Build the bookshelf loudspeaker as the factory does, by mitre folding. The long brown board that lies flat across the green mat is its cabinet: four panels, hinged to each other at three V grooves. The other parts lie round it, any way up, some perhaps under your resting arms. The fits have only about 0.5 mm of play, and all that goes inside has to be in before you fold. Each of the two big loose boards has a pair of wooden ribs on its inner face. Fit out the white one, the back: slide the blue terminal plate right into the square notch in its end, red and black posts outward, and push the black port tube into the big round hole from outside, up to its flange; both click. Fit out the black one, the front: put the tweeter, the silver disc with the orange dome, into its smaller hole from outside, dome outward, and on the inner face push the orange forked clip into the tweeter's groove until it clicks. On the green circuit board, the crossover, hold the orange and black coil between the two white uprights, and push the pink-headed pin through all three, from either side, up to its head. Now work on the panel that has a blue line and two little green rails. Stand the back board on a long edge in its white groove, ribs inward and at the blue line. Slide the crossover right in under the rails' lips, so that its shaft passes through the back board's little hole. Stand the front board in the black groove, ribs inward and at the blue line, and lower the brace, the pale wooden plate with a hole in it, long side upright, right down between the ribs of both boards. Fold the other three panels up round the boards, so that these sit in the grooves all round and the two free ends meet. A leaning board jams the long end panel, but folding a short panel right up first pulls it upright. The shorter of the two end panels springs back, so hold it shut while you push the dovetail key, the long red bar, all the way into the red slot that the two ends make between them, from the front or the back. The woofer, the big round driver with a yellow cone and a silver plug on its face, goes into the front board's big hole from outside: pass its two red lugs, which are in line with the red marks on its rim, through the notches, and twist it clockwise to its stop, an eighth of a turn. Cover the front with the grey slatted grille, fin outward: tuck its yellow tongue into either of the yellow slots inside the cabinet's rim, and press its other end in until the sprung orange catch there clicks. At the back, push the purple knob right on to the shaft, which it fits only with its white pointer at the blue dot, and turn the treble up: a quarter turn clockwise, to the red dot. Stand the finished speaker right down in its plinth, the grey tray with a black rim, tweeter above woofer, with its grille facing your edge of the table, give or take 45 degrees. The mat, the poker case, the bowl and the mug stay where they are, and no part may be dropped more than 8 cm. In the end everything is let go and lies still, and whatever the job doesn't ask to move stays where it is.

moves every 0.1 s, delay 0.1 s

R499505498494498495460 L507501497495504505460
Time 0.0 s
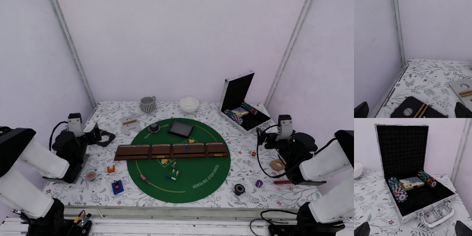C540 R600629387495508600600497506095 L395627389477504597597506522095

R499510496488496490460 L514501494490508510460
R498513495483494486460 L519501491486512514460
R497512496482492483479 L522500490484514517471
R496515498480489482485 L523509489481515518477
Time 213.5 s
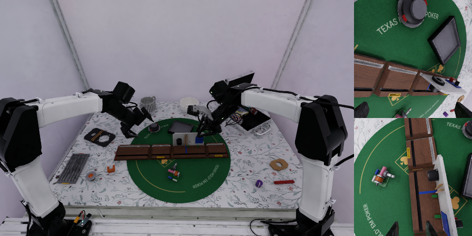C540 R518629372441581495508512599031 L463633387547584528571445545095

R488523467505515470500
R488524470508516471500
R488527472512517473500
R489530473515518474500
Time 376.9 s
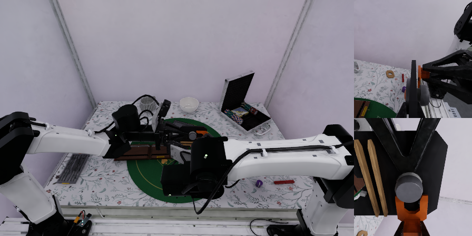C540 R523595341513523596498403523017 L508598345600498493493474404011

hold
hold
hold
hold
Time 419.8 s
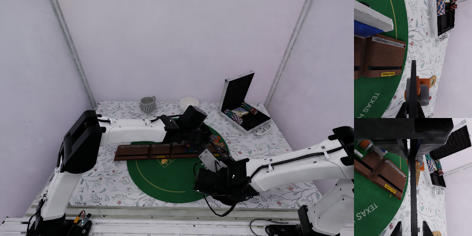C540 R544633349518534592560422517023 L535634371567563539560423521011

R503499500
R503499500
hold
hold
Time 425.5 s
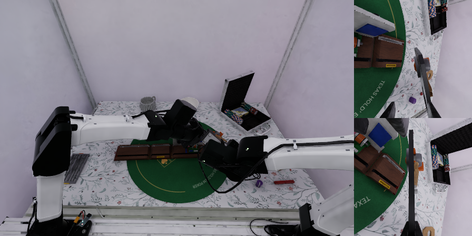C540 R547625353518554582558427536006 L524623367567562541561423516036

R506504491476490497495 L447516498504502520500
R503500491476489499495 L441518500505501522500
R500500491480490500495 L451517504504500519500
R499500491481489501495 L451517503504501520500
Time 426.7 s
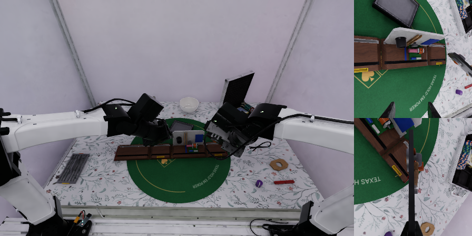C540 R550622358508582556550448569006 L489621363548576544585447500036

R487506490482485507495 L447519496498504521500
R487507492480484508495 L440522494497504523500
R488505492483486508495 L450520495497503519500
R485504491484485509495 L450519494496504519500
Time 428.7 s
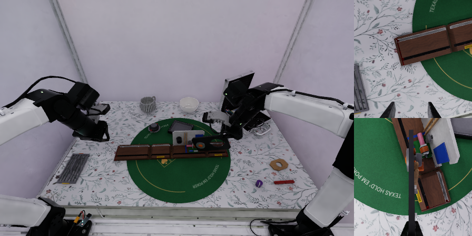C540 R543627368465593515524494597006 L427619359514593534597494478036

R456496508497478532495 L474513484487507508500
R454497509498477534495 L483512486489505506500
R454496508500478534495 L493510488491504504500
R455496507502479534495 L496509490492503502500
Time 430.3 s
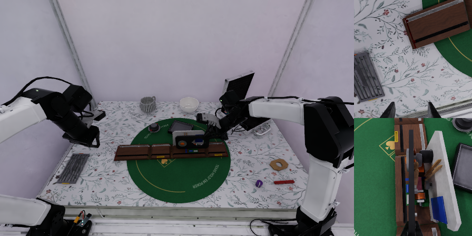C540 R528639379433574505503496600006 L420622355509597523596498472036

R490508489497493508495
R490507489497493508495
R490507489497493508495
R490507489497494508495
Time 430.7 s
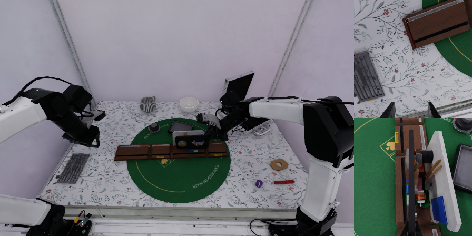C540 R528639379432573505503496600006 L420622355509597523596498472036

R490507489497494507495
R490507489497494507495
R491507489497494507495
R492506490497494507495
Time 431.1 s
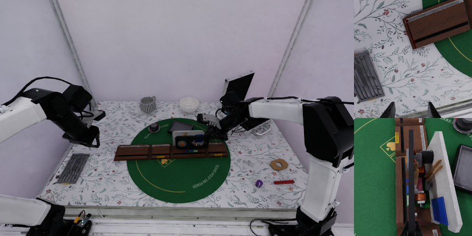C540 R528640379431573504502497600006 L420622355509597523596498472036

R493499490498495506495
R495495490497496505495
R496495490496497504495
R497495490496498503495
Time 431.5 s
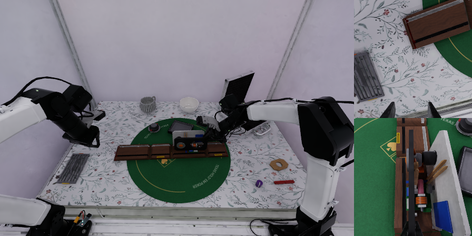C540 R527642379429570503500496600006 L420622355509597523596498472036

R498495492497498502495
R498495493497499502495
R499495494
R499496496
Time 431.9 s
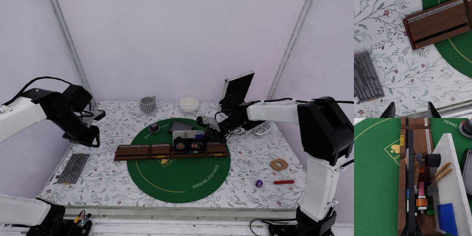C540 R526642377428569500498498600006 L420622355509597523596498472036

R500496497
R500497499
R500497500
R500496501
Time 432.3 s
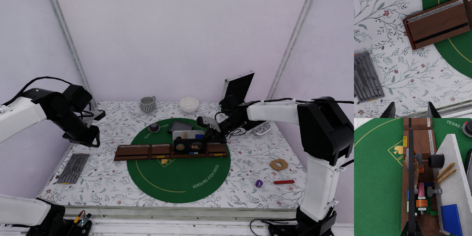C540 R526642376427569499498500600006 L420622355509597523596498472036

R500496501
R500496501
R500497501
R500497501
R500497501
R499497502
R499498502
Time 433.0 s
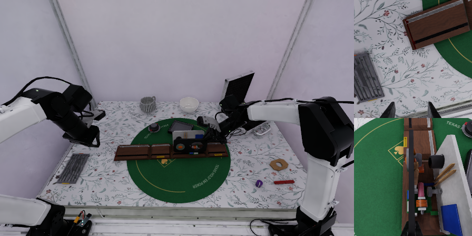C540 R526641376427568499498499600006 L420622355509597523596498472036

R500500502
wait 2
R498496498501499499495
R496492494501498499495
R496495494
R498498496
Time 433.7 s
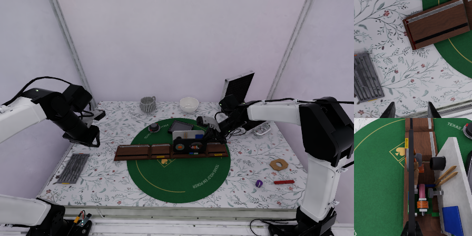C540 R525640374427568498497499600006 L420622355509597523596498472036

R500503500
R502507502
R502507502
R502507502
R501506502
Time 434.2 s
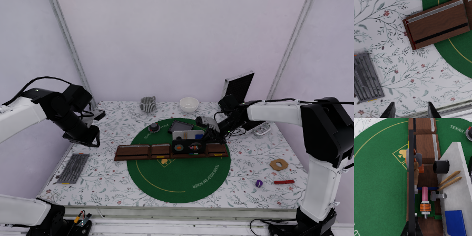C540 R525640374427568498496499600006 L420622355509597523596498472036

R501506503
R501505503
R501504503
R501504503
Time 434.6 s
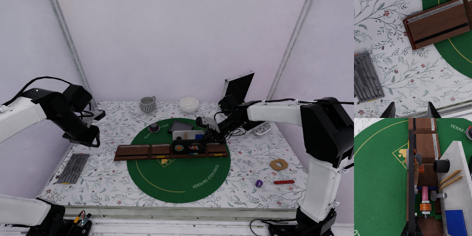C540 R525640374427568498496499600006 L420622355509597523596498472036

R501504502
R501504501
R501503500
R501503500
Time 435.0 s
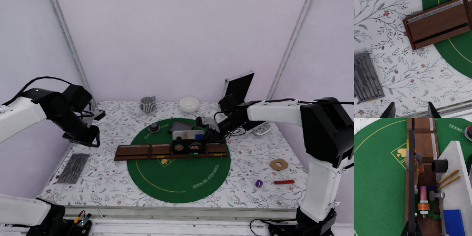C540 R525641375427568499496498600006 L420622355509597523596498472036

R501503500
R501503500
R500503500
R501503500
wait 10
R503503502
R506504504499501500495
R506504504
R505505503
R504506502
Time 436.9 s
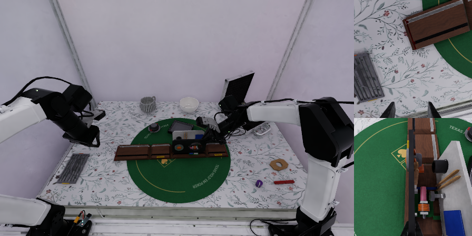C540 R525641375426567498496499600006 L420622355509597523596498472036

R504507502500502497495
R504509502500502497495
R502511501500502496495
R500512500500501496495
R501513500500502495495
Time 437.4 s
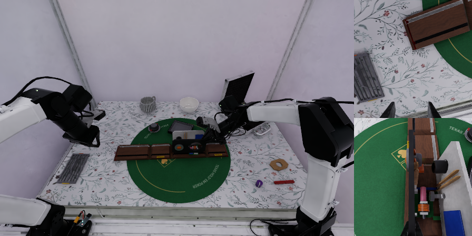C540 R525641375425567497495499600006 L420622355509597523596498472036

R502514501499502495495
R503514501499502494495
R503513501499502494495
R503513501499502494495
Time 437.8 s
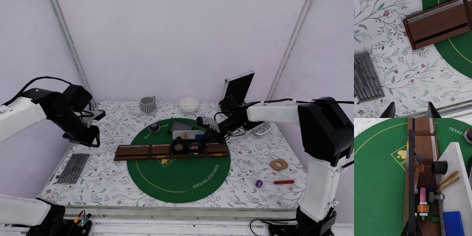C540 R525641375425566498495498600006 L420622355509597523596498472036

R503513501499502494495
R503513500499502494495
R503513500499502494495
R503513500499502494495
R503513500499502494495
R501503500499501498495
R499493499500499501495
R502494498500501498495
R504493498499502496495
R504496498499502496495
R504499498499502496495
R504499498499502496495
R504499498499502496495
R504499498499502496495
R504499498499502496495
R504499498499502496495
R503499498499502497495
R503498498499502497495
R503498498499502497495
R502499498
R501499499
hold
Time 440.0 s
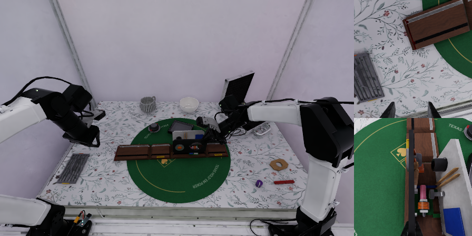C540 R526641375427568499497499600006 L420622355509597523596498472036

R501501500
R502502502
R502504502
R502505502
R502507502
R502508502
R500510500
R498512499500499499495
R498512499
R498514499
R498513499
R498513499
R499514499
R499514499
R499514499
R499514499
R499514499
R499513499
R499504499
R499493499500499501495
R500493500
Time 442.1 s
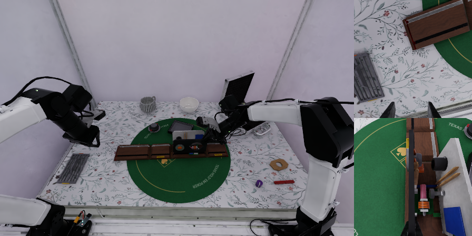C540 R526641375428569499497499600006 L420622355509597523596498472036

R501493500
R501497501
R500500501
hold
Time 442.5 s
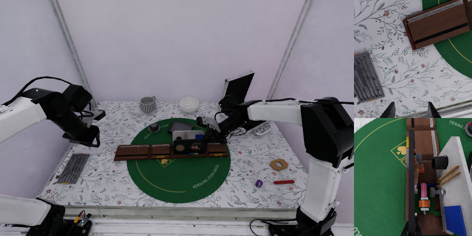C540 R526641374428570498497500600006 L420622355509597523596498472036

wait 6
R499501499
R498501499
R498501499
hold
hold
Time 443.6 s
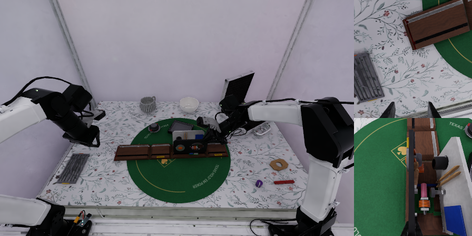C540 R526641374427569498497499600006 L420622355509597523596498472036

R500502501
R501503502
R501505502
R501506502
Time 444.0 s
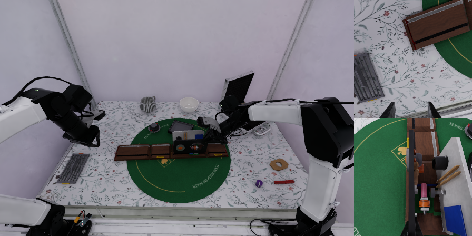C540 R526641374427568498497499600006 L420622355509597523596498472036

R500507501
R500509501
R498510501500501497495
R497511500499501496495
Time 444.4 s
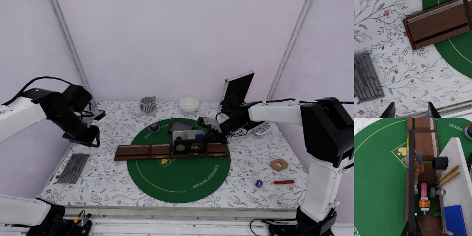C540 R526641374426567498496499600006 L420622355509597523596498472036

R497512500499501495495
R497513500499501495495
R497513500499501495495
R497513500499501495495
R497513500499501495495
R497513500499501495495
R497513500499501495495
R497513500499501495495
R497513500499501495495
R497513500499501495495
R498504500500500498495
R500494500500500500495
R499494500500500499495
R497493499500501497495
R497497499
R497500499
R497499500
R498499499
R498499499
R498499499
R498499499
R498500499
R498499500
R498500500
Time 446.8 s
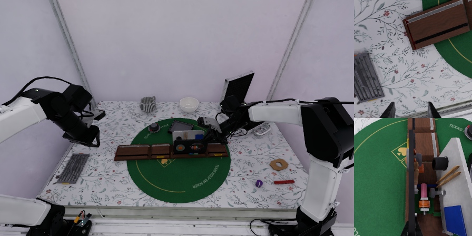C540 R526641374426568498496498600006 L420622355509597523596498472036

hold
hold
R499502500
R500503500
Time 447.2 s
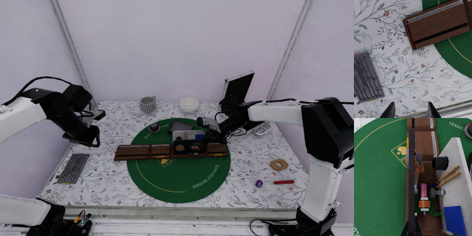C540 R526641374428569499497498600006 L420622355509597523596498472036

R500505500
R500506500
R500508500
R500509500
R499511500
R499513500499500499495
R498513500
R499514500
R499514500
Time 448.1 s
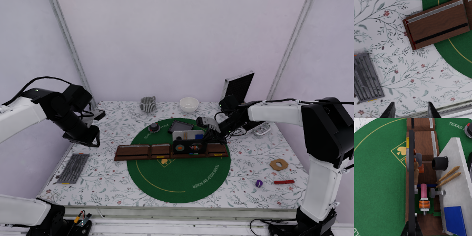C540 R526641374428569499497498600006 L420622355509597523596498472036

R499514500
R500514500
R500514500
R500514500
R500514500
R500514500
R500514500
R500504500
R499494500500500501495
R501493500
R503494501
R503497502
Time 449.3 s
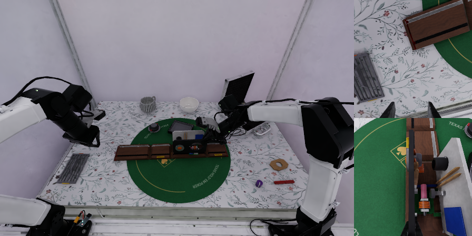C540 R526641374428570499497498600006 L420622355509597523596498472036

R503500502
R503500502
R503500502
R503500501
R503500501
R503500501
R502500501
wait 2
R501502499
R501503499
R501505499
R501506499
R500507499
R500509499
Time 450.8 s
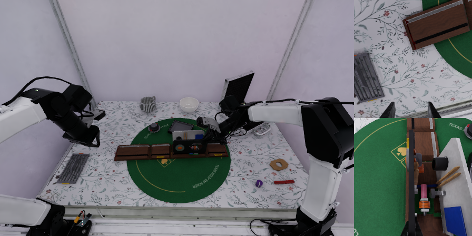C540 R526641374427568499497499600006 L420622355509597523596498472036

R498510498499499498495
R497511498499499497495
R497512498499499496495
R498513499499500496495
R498513499499500496495
R498513499499500496495
R498513499499500496495
R498513499499500496495
R498513499499500496495
R498513499500500496495
R498513499499500496495
R498513499499500496495
R499503499500500499495
R499494499500500501495
R499493499500499500495
R499493498500499498495
R499496498
R498499499
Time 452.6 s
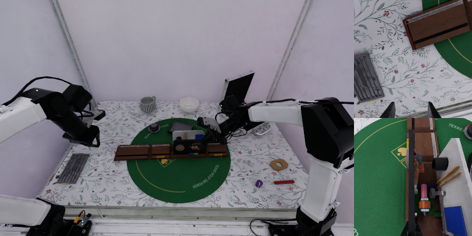C540 R526641374427568498497499600006 L420622355509597523596498472036

R498499500
R498499500
R498499500
R498499500
R498499500
R498499500
R498499500
R498499500
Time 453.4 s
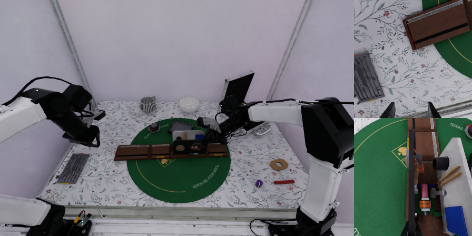C540 R526641374427569498497499600006 L420622355509597523596498472036

hold
hold
R500501501
R501503501
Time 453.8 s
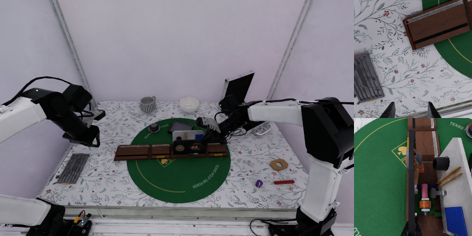C540 R526641374428569499496498600006 L420622355509597523596498472036

R501504501
R501506501
R501507501
R501509500
R500510500
R499512500499501499495
R499513500
R499514500
R499514500
R499514500
R499514500
R499514500
R499514500
R500514500
R500514500
R500514500
R499504500499500500495
R499494499500500501495
R501493500
R503493501499502501495
R503496502
R502499502
R502499502
R502499501
R502499501
R502499501
R502499501
R503499501
R502499501
R502499501
R502500501
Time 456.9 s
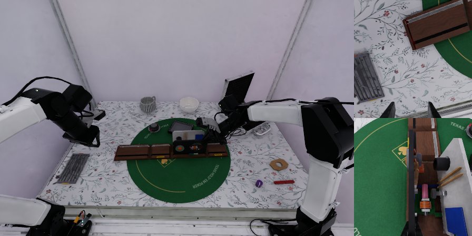C540 R526641374428569498497499600006 L420622355509597523596498472036

hold
hold
R501501500
R501503500
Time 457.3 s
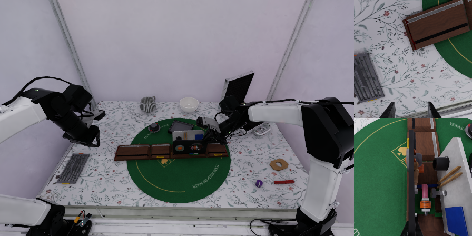C540 R526641374427569499497499600006 L420622355509597523596498472036

R501504500
R500505500
R500507500
R501508501
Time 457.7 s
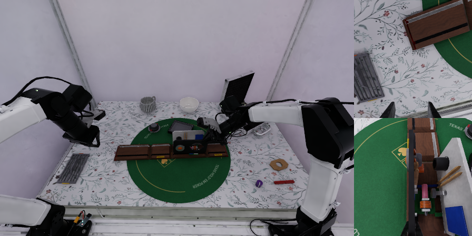C540 R526641374426568499497499600006 L420622355509597523596498472036

R499510500500499497495
R498511499500499496495
R498512499500499496495
R498513499500499495495
R498513499500499495495
R498513499500499495495
R498512499500499496495
R498512499500499496495
R498512499500499496495
R498512499500499495495
R498513499500499495495
R498513499500499495495
R499503499500499498495
R499494499500499501495
R499493499500499499495
R499493498501499497495
R500496499
R499499499
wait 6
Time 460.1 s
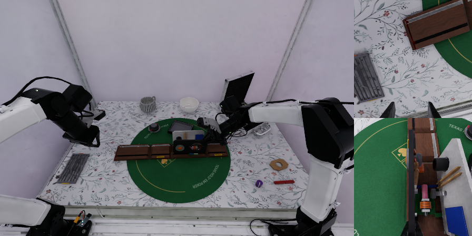C540 R526641374427568499497498600006 L420622355509597523596498472036

hold
hold
hold
R502501501
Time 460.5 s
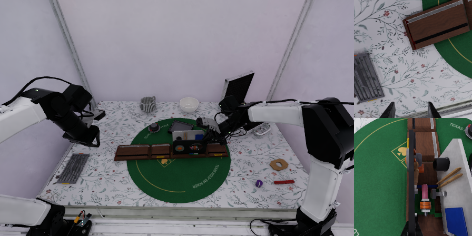C540 R525641374428569499497498600006 L420622355509597523596498472036

R504503503
R503504503
R503506503
R503507503
